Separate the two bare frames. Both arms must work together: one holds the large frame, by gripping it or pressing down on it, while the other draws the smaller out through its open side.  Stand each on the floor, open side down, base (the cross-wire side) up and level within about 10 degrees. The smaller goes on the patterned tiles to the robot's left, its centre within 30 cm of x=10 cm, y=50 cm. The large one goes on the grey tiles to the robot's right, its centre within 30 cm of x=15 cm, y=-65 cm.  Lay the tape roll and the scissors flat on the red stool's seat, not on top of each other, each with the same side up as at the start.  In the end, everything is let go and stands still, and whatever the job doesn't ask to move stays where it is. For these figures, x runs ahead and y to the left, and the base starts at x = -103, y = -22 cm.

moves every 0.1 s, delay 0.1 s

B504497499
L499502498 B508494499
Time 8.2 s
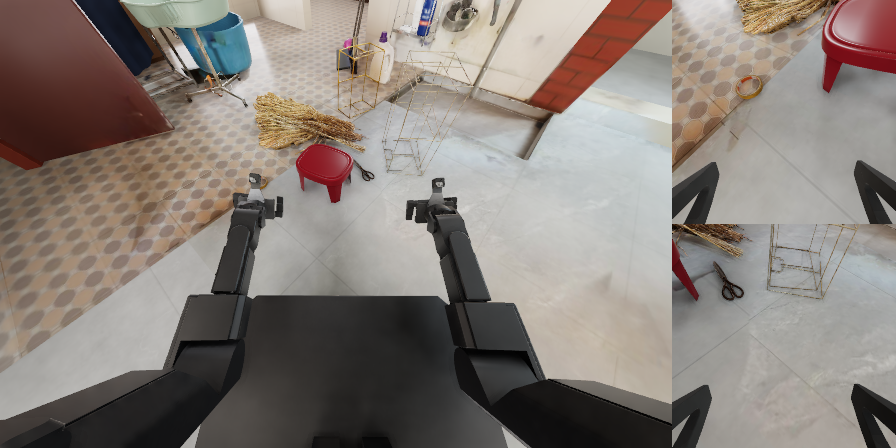C560 R580634349507554584599487499099e586609231 L442633351489554583598518502099e437609235

L499503498 B512491499
L499502498 B515489499
B516488499
B517488499
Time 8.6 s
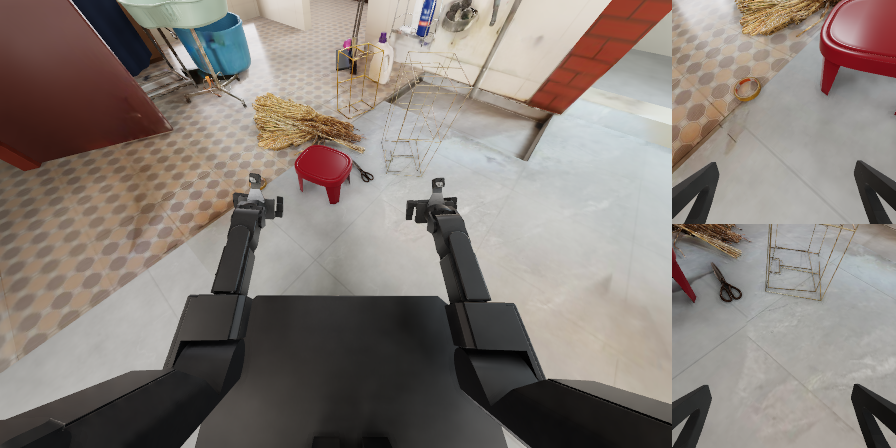C560 R580634349507554584599487499099e586609231 L442633351489554583598518502099e437609234

B517488499
B517488499
B516488499
B516488499
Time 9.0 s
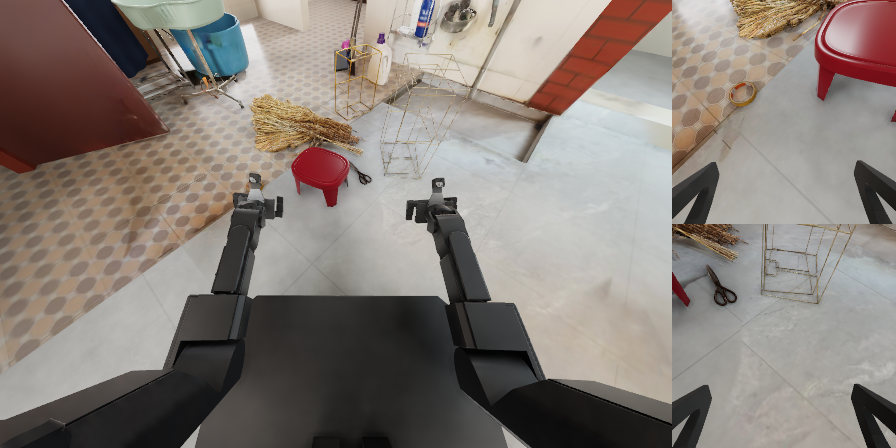C560 R580634349507554584599487499099e586609231 L442633351489554583598518502099e437609234

B516488499
B516488499
B517487499
B517487499
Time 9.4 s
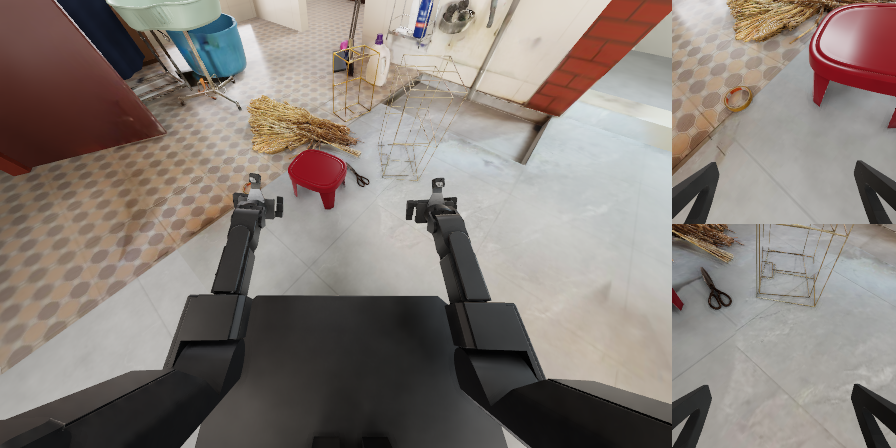C560 R580634349507554584599487499099e586609231 L442633351489554583598518502099e437609234

B517487499
B516488499
B516488499
B516488499
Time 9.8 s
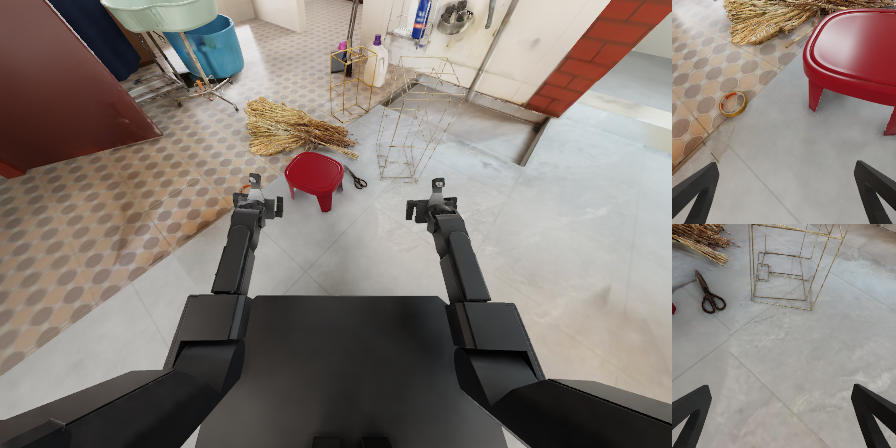C560 R580634349507554584599487499099e586609231 L442633351489554583598518502099e437609234

B516488499
B517488499
B517488499
B517488499
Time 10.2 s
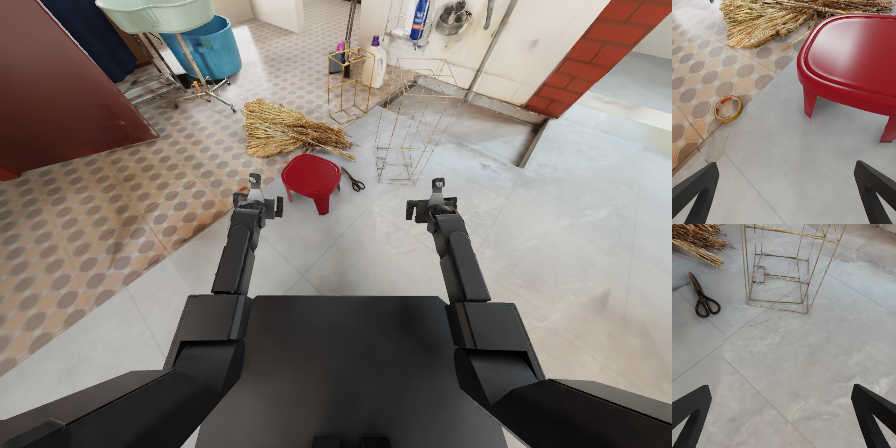C560 R580634349507554584599487499099e586609231 L442633351489554583598518502099e437609234

B516487499
B516487499
B516487499
B516488499
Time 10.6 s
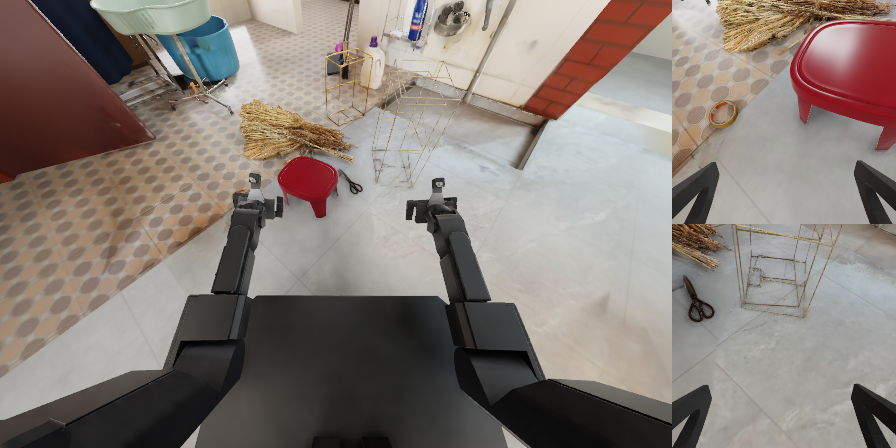C560 R580634349507554584599487499099e585609231 L442633351489554583598518502099e437609234

B517488499
B517488499
B517488499
B516488499
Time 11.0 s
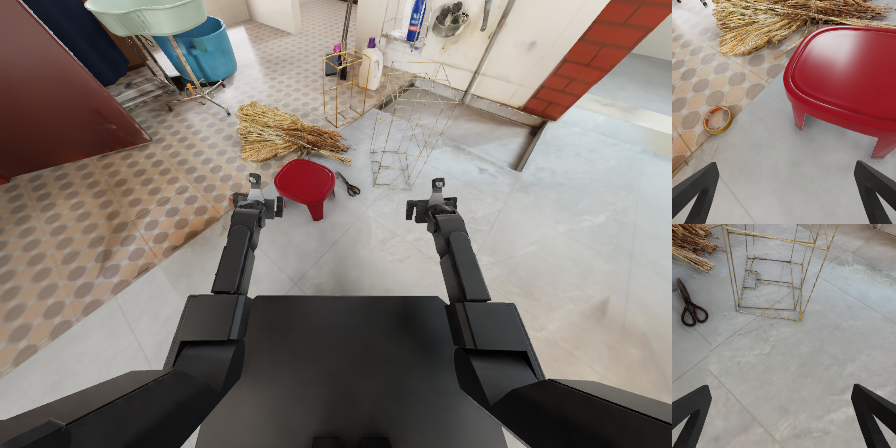C560 R580634349507554584599487499099e586609231 L442633351489554583598518502099e437609234

B516488499
B516488499
B516488499
B517488499
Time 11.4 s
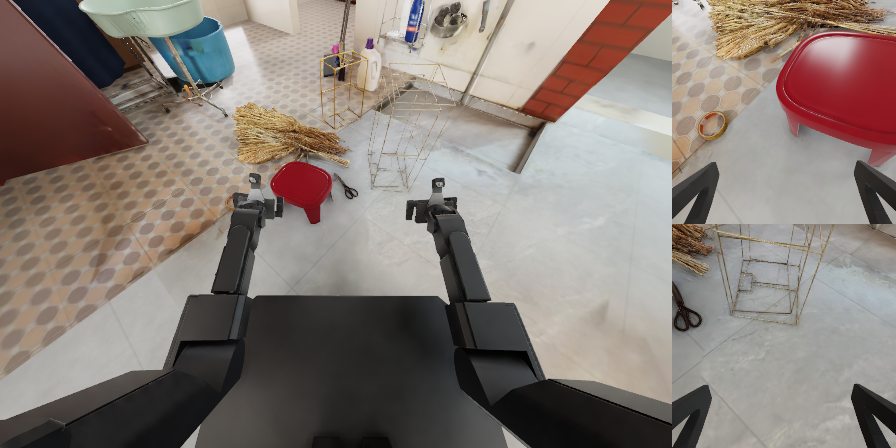C560 R580634349507554584599487499099e586609231 L442633351489554583598518502099e437609234

B517487499
B517487499
B517487499
B516488499
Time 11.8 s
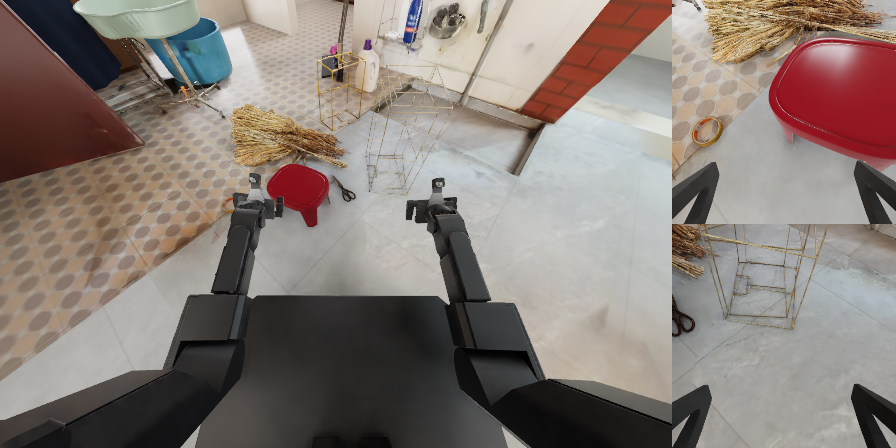C560 R580634349507554584599487499099e585609231 L442633351489554583598518502099e437609234

B516488499
B516488499
B516488499
B516488499
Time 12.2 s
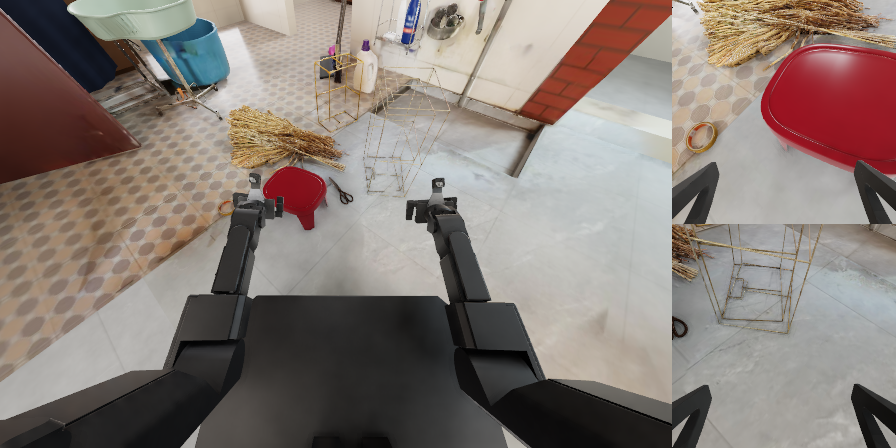C560 R580634349507554584599487499099e586609231 L442633351489554583598518502099e437609234

B517488499
B517488499
B517488499
B516487499
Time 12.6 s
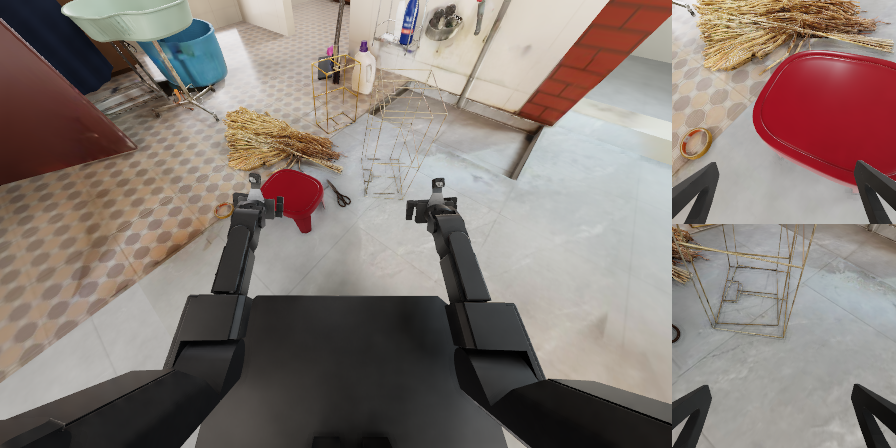C560 R580634349507554584599487499099e586609231 L442633351489554583598518502099e437609234

B516487499
B516487499
B516488499
B517488499
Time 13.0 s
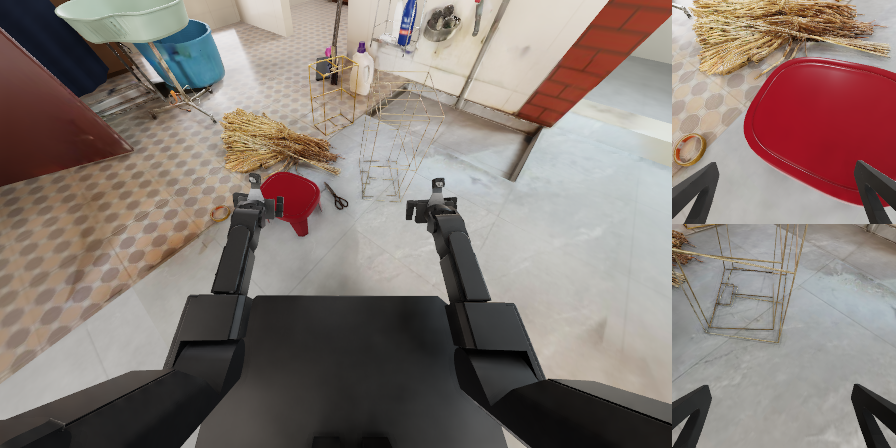C560 R580634349507554584599487499099e586609231 L442633351489554583598518502099e437609234

B517488499
B517488499
B517488499
B516488499
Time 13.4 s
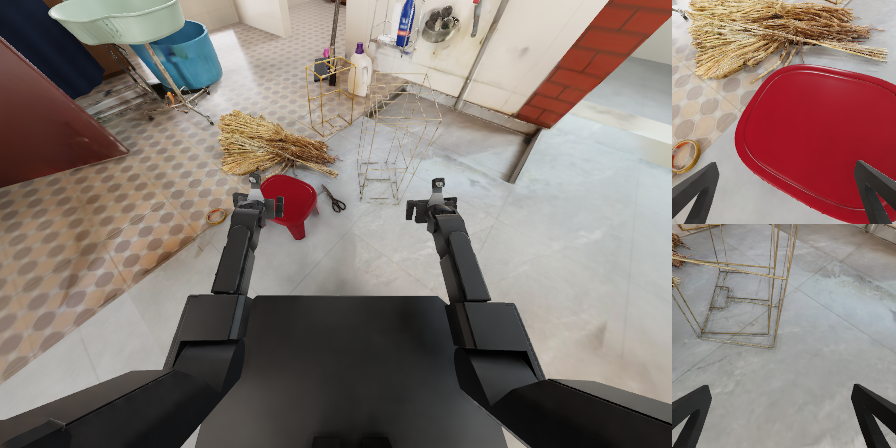C560 R580634349507554584599487499099e586609231 L442633351489554583598518502099e437609234

B516488499
B516488499
B516488499
B516488499
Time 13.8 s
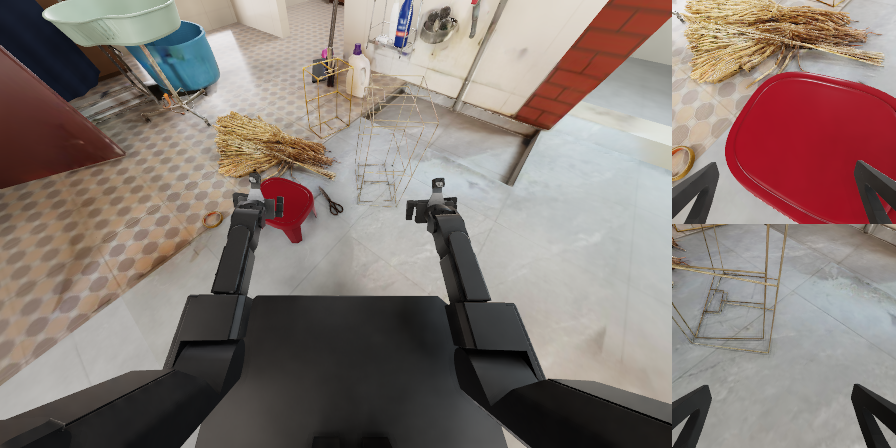C560 R580634349507554584599487499099e586609231 L442633351489554583598518502099e437609234

B517487499
B517487499
B517487499
B517488499
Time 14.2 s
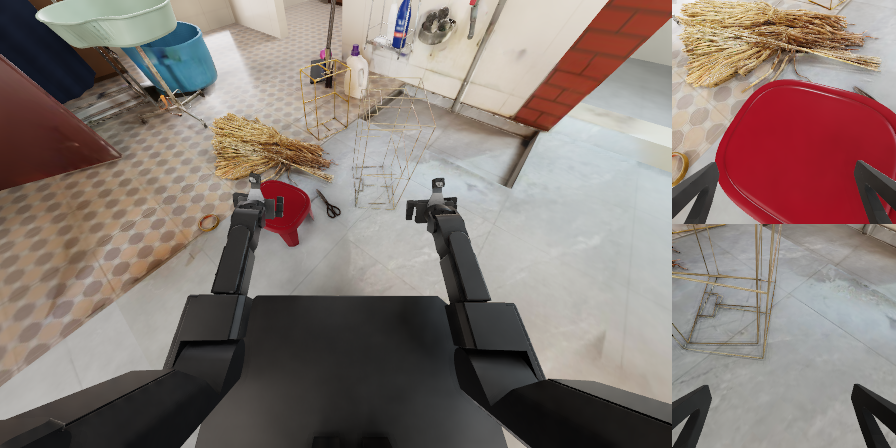C560 R580634349507554584599487499099e585609231 L442633351489554583598518502099e437609234

B516488499
B516488499
B516488499
B516488499
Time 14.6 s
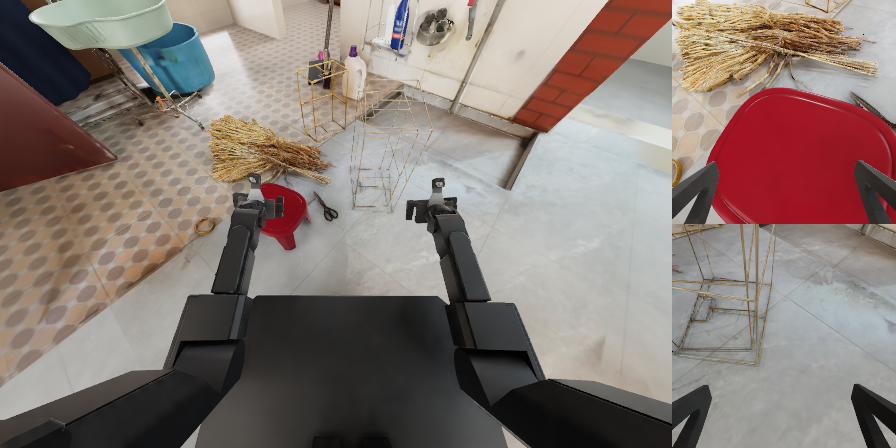C560 R580634349507554584599487499099e586609231 L442633351489554583598518502099e437609234

B516488499
B517488499
B517488499
B517488499
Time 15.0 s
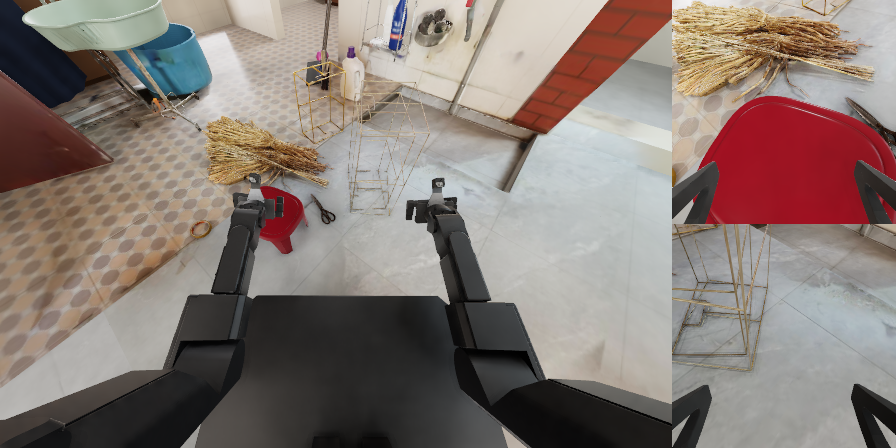C560 R580634349507554584599487499099e586609231 L442633351489554583598518502099e437609234

B517487499
B516487499
B516487499
B516488499
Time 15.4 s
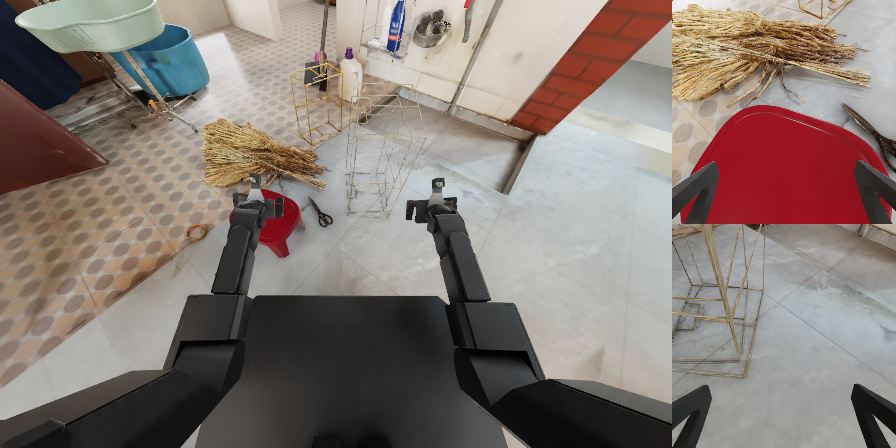C560 R580634349507554584599487499099e585609231 L442633351489554583598518502099e437609234

B516488499
B516488499
B517488498
B517488499
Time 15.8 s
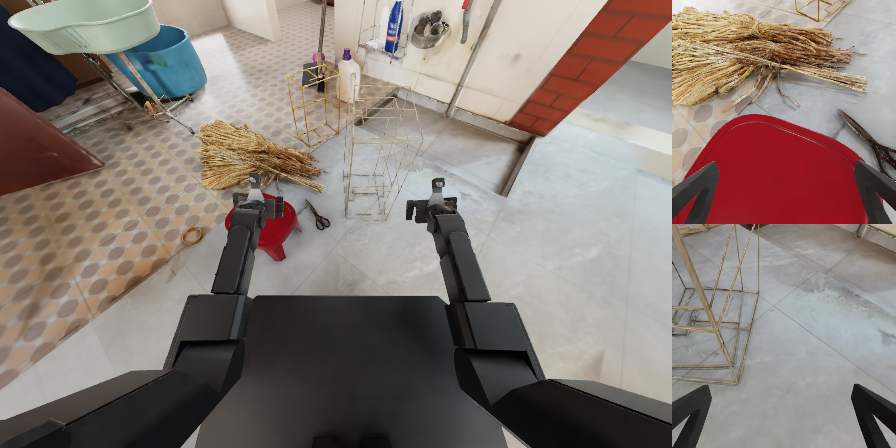C560 R580634349507554584599487499099e586609231 L442633351489554583598518502099e437609234

B517488499
B517488499
B516488499
B516487499
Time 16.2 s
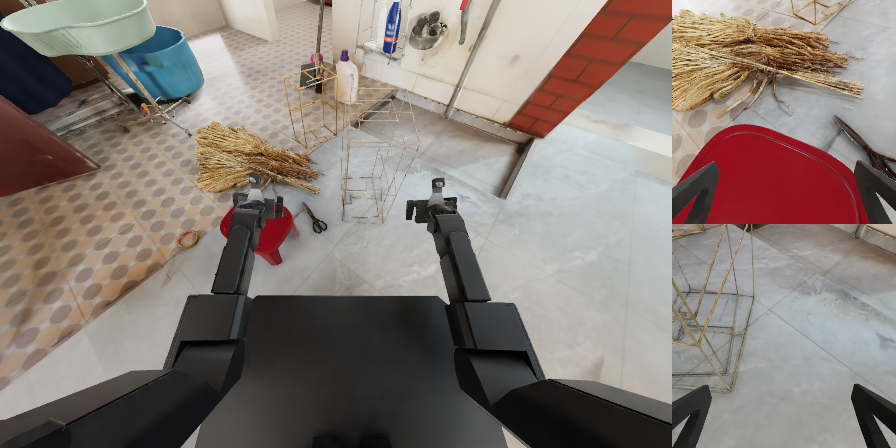C560 R580634349507554584599487499099e586609231 L442633351489554583598518502099e437609234

B516487499
B516487499
B517488499
B517488499
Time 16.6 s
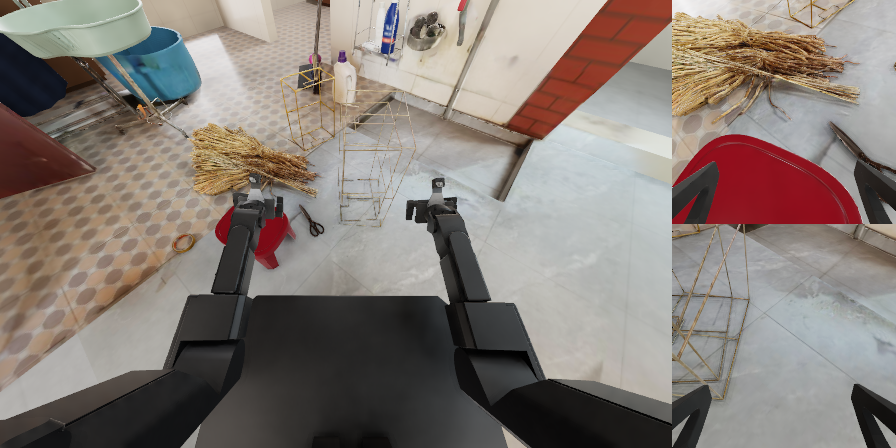C560 R580634349507554584599487499099e585609231 L442633351489554583598518502099e437609234

B517488499
B516488499
B516488499
B516488499
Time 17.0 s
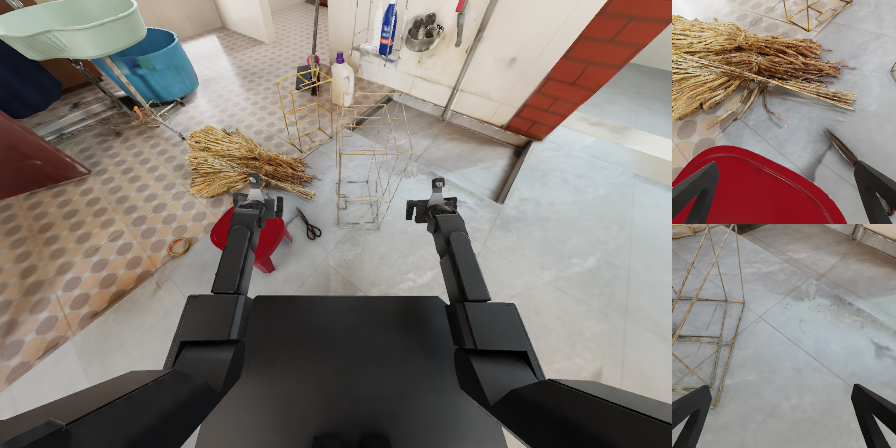C560 R580634349507554584599487499099e586609231 L442633351489554583598518502099e437609234

B516488499
B517488499
B517488499
B517488499
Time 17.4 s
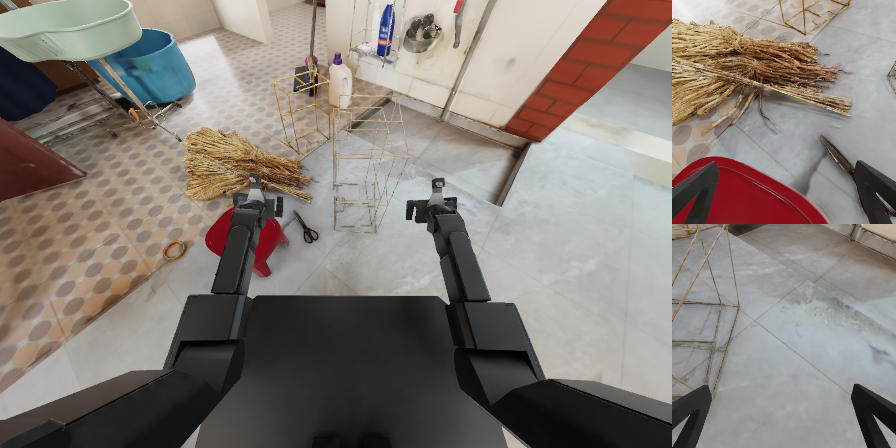C560 R580634349507554584599487499099e586609231 L442633351489554583598518502099e437609234

B516487499
B516487499
B516487499
B516488499
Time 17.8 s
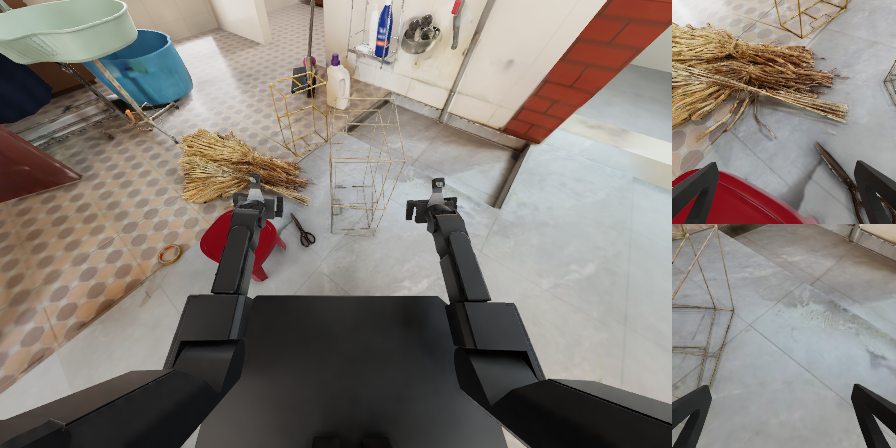C560 R580634349507554584599487499099e585609231 L442633351489554583598518502099e437609234

B517488499
B517488499
B517488499
B517488499
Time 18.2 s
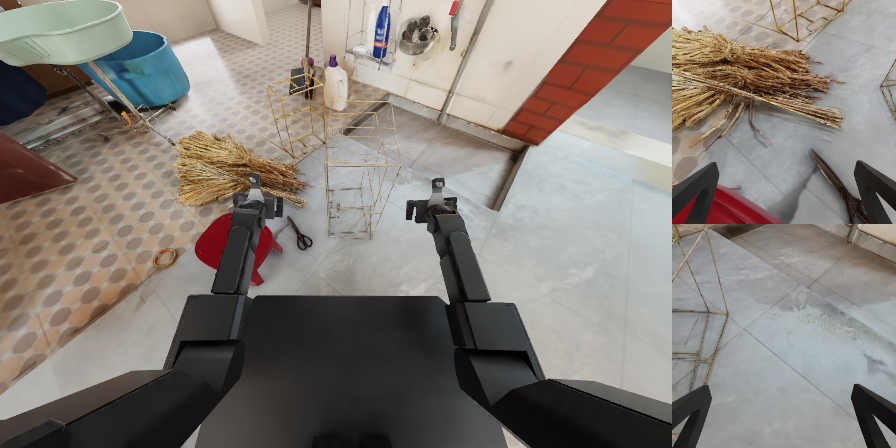C560 R580634349507554584599487499099e585609231 L442633351489554583598518502099e437609234

B512491499
B508494499
B504496500
hold
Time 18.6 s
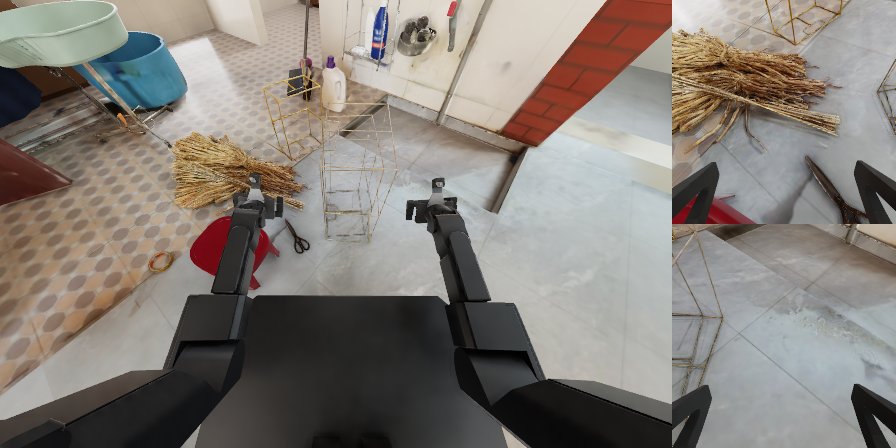C560 R580634349507554584599487499099e585609231 L442633351489554583598518502099e437609234

hold
hold
hold
R498501501499500503460 L506495500500505496460
R496501503499499506460 L512490500499510493460
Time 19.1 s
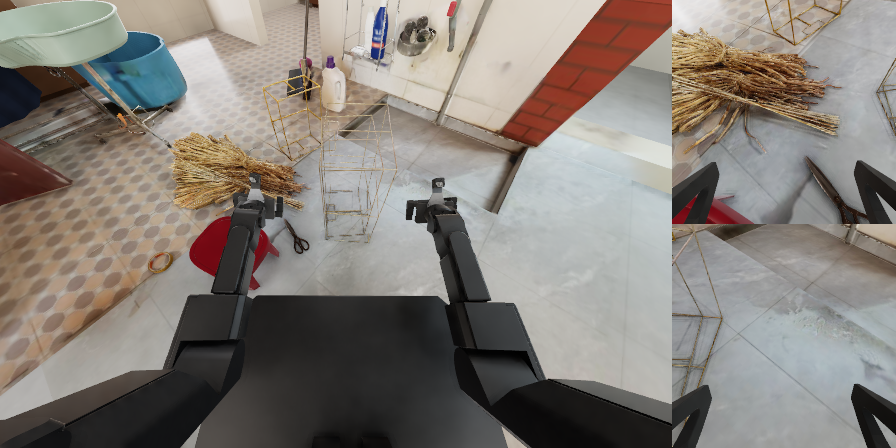C560 R579634349507555584599488500092e586609231 L443633351492555583599516500092e437609234

R495500504498499509460 L512483500499512492460
R496499506498500510476 L510480501500513490464
R495499508498500511492 L511478503500513490480
R492501507497499512500 L511478503500514490495
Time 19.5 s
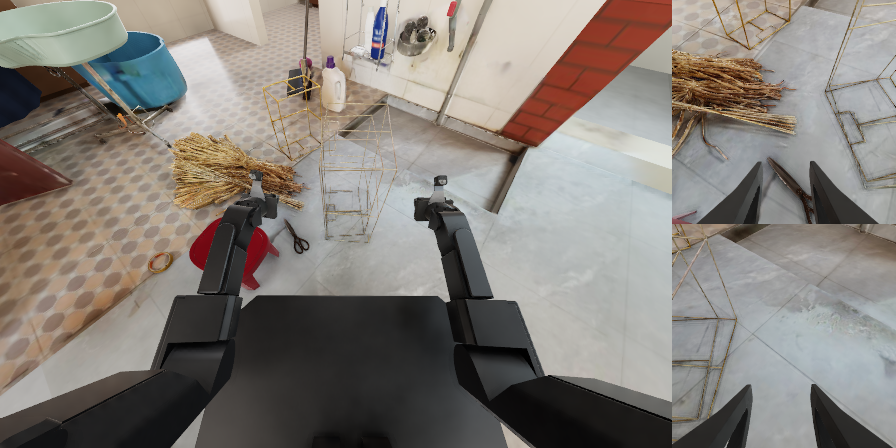C560 R577634350499557582600500502040e585609233 L452629349517557580598499480030e432607235

R491502507497500512500 L511474506501514490500
R491502506497500512500 L509476506500513491500
R490502506497499512500 L510480506500512490500
R491502507497499512500 L510484506499511489500
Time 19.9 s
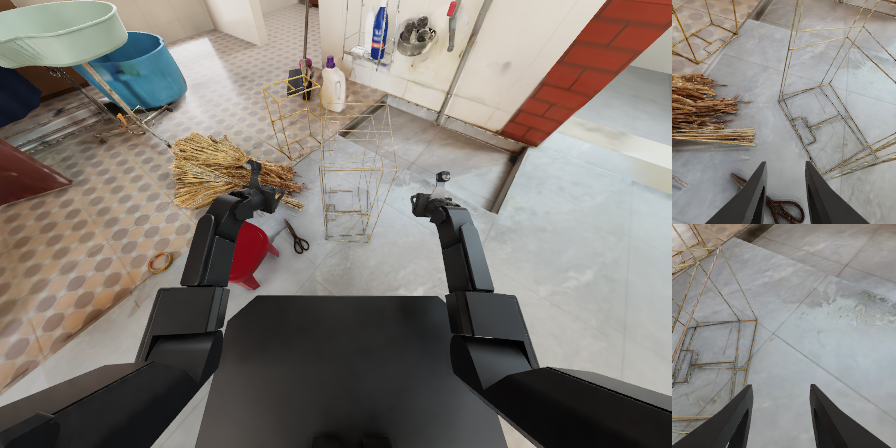C560 R574634352487559579598518503040e584609236 L462619349547551572588482456028e427604239

R491502507498500512500 L508488504496508488500
R490502507497500512500 L507488505496504488500
R489503506496499512500 L507489505495500486500
R490502507498499512500 L508489505494498484500
